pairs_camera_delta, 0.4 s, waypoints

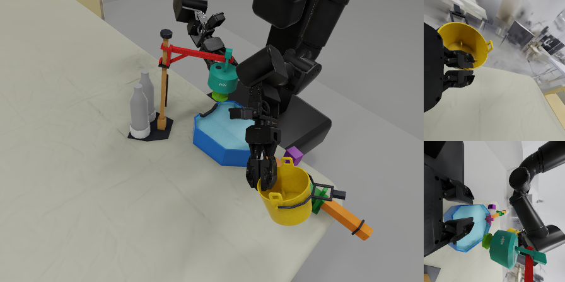R 70 -237 1163, 53 84 -9, -75 41 -52, 40. L 133 120 838, -5 100 -8, -75 1 66, 6. Camera 865, 13 -68 -72

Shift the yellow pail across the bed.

R: position x=+0 y=+0 z=+0 grip=-1 | L: position x=-60 y=+36 z=+0 rotation rx=+5.3 ry=-26.7 rz=-2.0 grip=-6
